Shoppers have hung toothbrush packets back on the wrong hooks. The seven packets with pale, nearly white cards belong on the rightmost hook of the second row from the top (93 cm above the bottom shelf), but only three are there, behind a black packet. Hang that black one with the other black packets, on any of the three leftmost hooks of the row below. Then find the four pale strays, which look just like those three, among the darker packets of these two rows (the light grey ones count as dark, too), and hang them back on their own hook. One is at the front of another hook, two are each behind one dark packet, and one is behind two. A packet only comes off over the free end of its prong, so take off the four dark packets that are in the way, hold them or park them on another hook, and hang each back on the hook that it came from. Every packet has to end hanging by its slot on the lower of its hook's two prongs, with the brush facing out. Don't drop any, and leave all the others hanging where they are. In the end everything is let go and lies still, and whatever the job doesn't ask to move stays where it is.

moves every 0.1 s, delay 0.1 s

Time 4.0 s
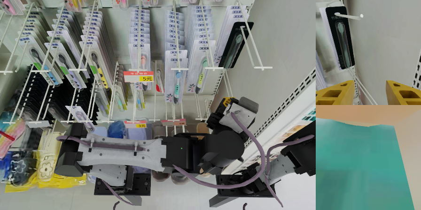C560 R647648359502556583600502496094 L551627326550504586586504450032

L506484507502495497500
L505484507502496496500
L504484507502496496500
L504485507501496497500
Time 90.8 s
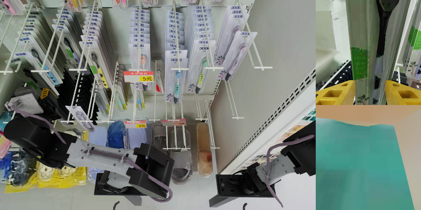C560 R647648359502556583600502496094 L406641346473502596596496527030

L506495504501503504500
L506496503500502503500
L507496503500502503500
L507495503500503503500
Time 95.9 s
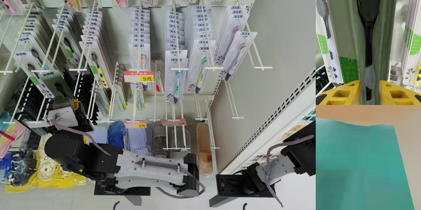C560 R647648359502556583600502496094 L430640336476501597597500524018

hold
hold
hold
hold
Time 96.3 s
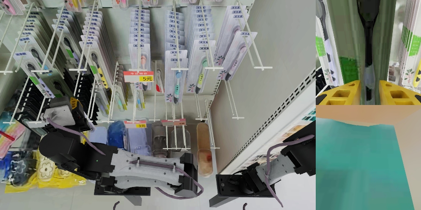C560 R647648359502556583600502496094 L431639336478501597597501522018

L496501502500499499490
L493502504500497499490
L492502503500496499490
L490502504500494498490
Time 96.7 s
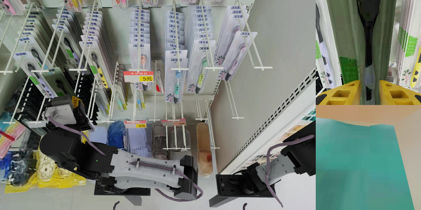C560 R647648359502556583600502496094 L432639337480500598598502520018

L490503505500494498490
L490503506500494498490
L490503505500494498490
L491503505500495497490
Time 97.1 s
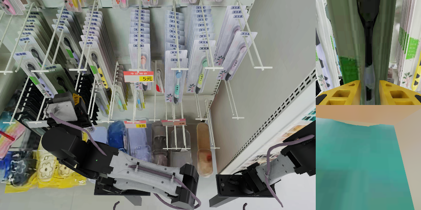C560 R647648359502556583600502496094 L432639340478500598598502522018

L500500500500500500490
L500500500
hold
hold
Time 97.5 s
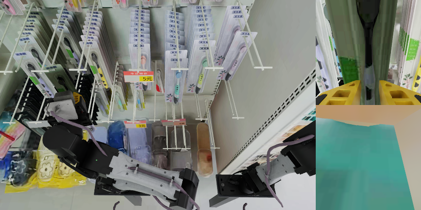C560 R647648359502556583600502496094 L432639340479500598598502521018

hold
L496500502500497499490
L495500504500495498490
L497500505500496498490
L500500500500500500490
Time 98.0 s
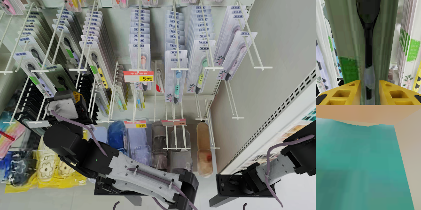C560 R647648359502556583600502496094 L432639341478500597597502522017

L500500500
hold
hold
hold
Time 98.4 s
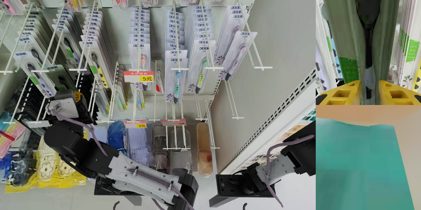C560 R647648359502556583600502496094 L432639342479500598598502521017

hold
L500501499500501499490
L501502498500503499490
L499503496500504499490
L498505495499505498490
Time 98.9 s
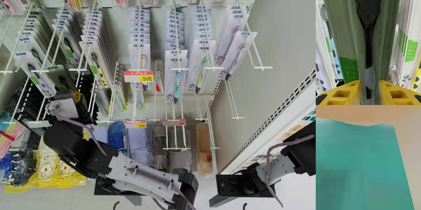C560 R647648359502556583600502496094 L432638341481500598598503519017

L497506495499504497490
L497506495499503497490
L496504495
L495504496
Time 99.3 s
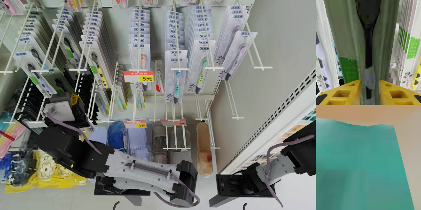C560 R647648359502556583600502496094 L430639339482501598598500518017

L497503497
L499503498
L500503499
L499503499
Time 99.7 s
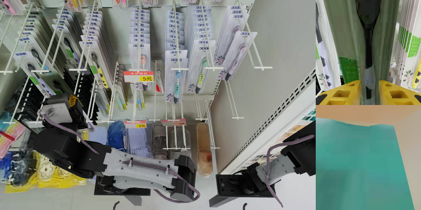C560 R647648359502556583600502496094 L430640339484501599599500516017

L499503499
L499503499
L498503499
L499503500
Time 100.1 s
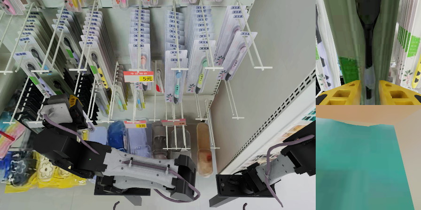C560 R647648359502556583600502496094 L430639338484501599599501516017

L499503500
L499503500
L499503500
L500502500
hold
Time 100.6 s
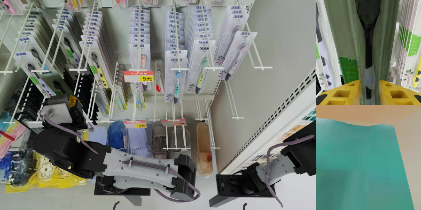C560 R647648359502556583600502496094 L430640338484501599599500516017

hold
L498500502500497499490
L495500504500496499490
L495500504500496499490
L496500505500496499490
L496500506500496499490
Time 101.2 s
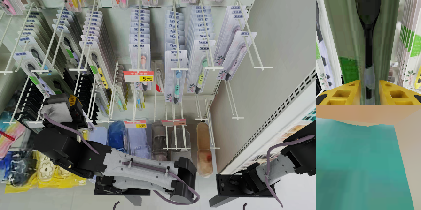C560 R647648359502556583600502496094 L429640340482501598598500518017

L497500507500496498490
L497500508501496498490
L498500507501497498490
L500500500500500500490
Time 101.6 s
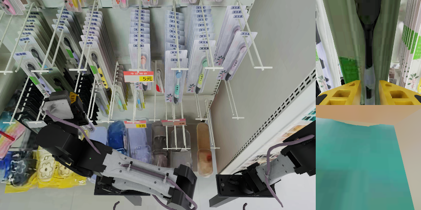C560 R647648359502556583600502496094 L429640342479501598598501521018

L500500500
hold
hold
hold
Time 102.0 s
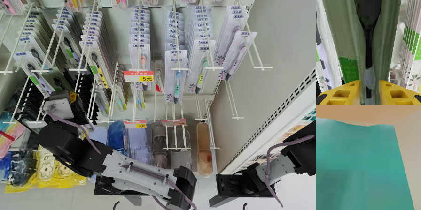C560 R647648359502556583600502496094 L429640342479501598598501521018

L499500503500498499490
L497500505500496499490
L498499507500496499490
L500500500500500500490
L500500500
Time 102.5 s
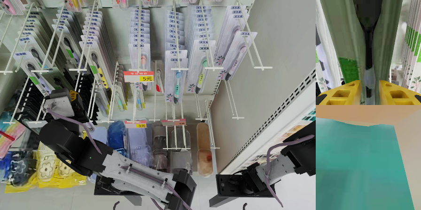C560 R647648359502556583600502496094 L428640343478501597597501522018

hold
hold
hold
hold
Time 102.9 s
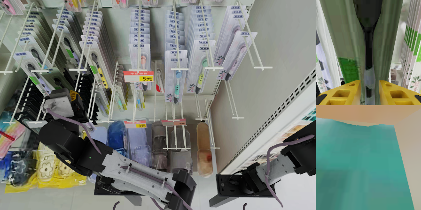C560 R647648359502556583600502496094 L429640343479501598598501521018

L503500500500502500490
L506500499500504500490
L507500499500506500490
L507500497500507500490
L504500495500506500490
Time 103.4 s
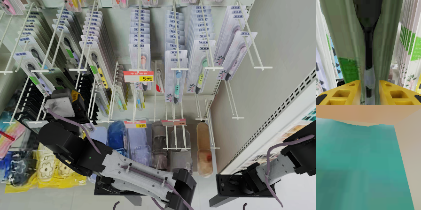C560 R647648359502556583600502496094 L430640343483501599599501517018

L501499494500504500490
L499498493501503500490
L500498494
L501499496
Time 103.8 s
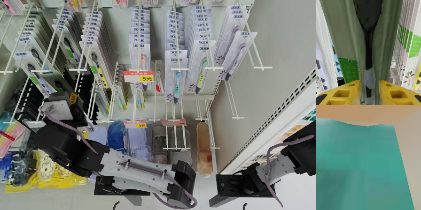C560 R647648359502556583600502496094 L429640341485501599599502515018

L502500499
L500500499
L499500499
hold
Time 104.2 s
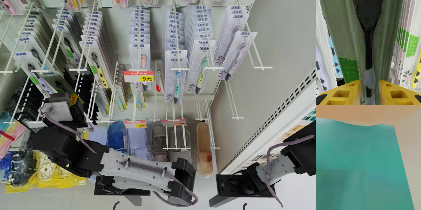C560 R647648359502556583600502496094 L430640340487500599599502513018

L498500499
L497501498500499498490
L498501499
hold
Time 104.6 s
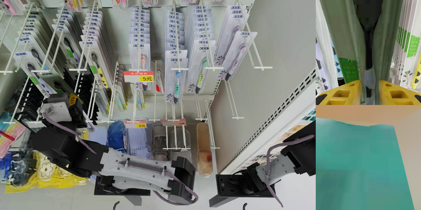C560 R647648359502556583600502496094 L429640340487500599599500513018

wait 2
L498501502500498499490
L496501504500497499490
L495501504499496499490
L495500505499496499490
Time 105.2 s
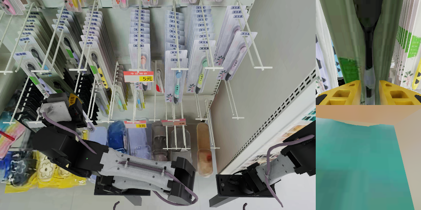C560 R647648359502556583600502496094 L429640341486501599599499514018

L495500506500495500490
L496498507500496501490
L497498508500495501490
L498497507500496501490
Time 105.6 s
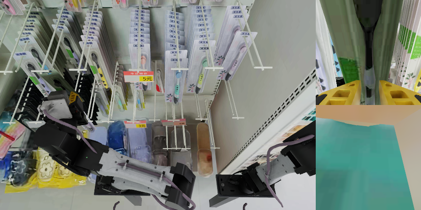C560 R647648359502556583600502496094 L429641343485502599599498515018

L500497507500497501490
L500500500500500500490
L500500500
hold
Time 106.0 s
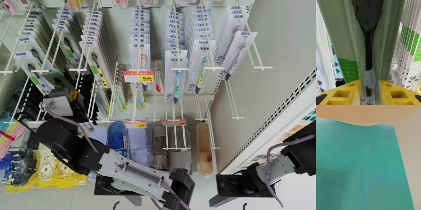C560 R647648359502556583600502496094 L429641344483502599599498517018

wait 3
L499500502500498500490
L497500504500496500490
L497500505500496500490
L500500500500500500490
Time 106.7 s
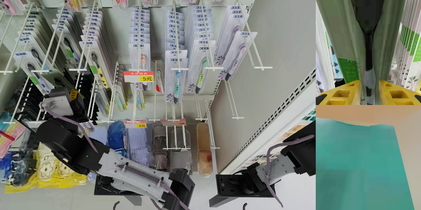C560 R647648359502556583600502496094 L429641345482502598598497518018

L500500500
hold
hold
hold
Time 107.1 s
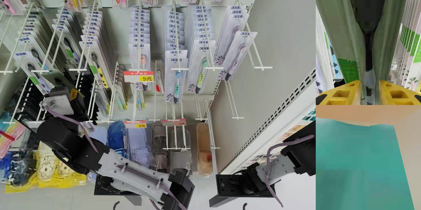C560 R647648359502556583600502496094 L429641345483502599598497517018

L502499499500502501490
L504497498500504501490
L505495496500506502490
L505493494501507503490
L504490493501505504490
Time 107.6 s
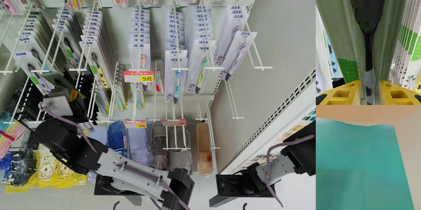C560 R647648359502556583600502496094 L429642344487502599599496513018

L503489493501504505490
L502488493501503505490
L502488495501502505490
L503488497501502506490
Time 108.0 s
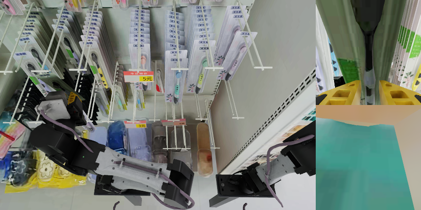C560 R647648359502556583600502496094 L429642342489502599599495511018

L503487499501501506490
L502488499500500505490
L501488499500499505490
L502488499501499506490
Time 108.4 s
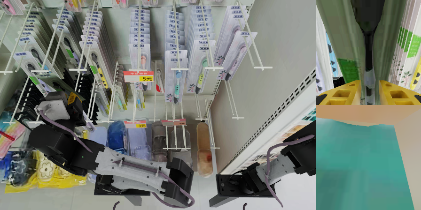C560 R647648359502556583600502496094 L429640342491502600600497509018

L501492499501499504490
L501495499
L500497499
L500497499
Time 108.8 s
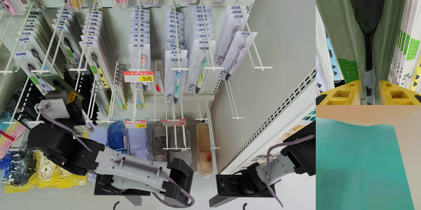C560 R647648359502556583600502496094 L429639342491501600600499509018

hold
L497499502500498500490
L495500504500496500490
L496500504500496500490
L496500506500496500490
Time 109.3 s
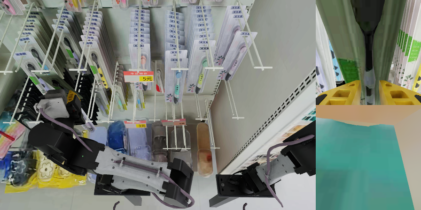C560 R647648359502556583600502496094 L428639343488501599599499512018

L497501507500497499490
L498501508500497499490
L498501508500497499490
L499500508
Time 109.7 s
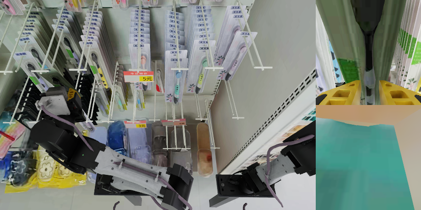C560 R647648359502556583600502496094 L428639345487501599599499513018

L501501508500499498490
L502500507
L501500504
L500500502
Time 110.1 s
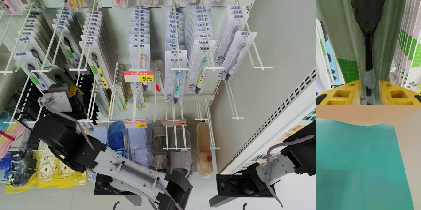C560 R647648359502556583600502496094 L429639347486501599599500514018

hold
hold
L501501502
hold
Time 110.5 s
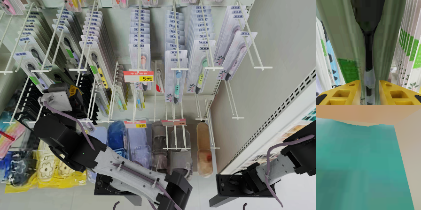C560 R647648359502556583600502496094 L429639347486501599599499514018

hold
hold
L496502507498498500490
L493503512497497501490
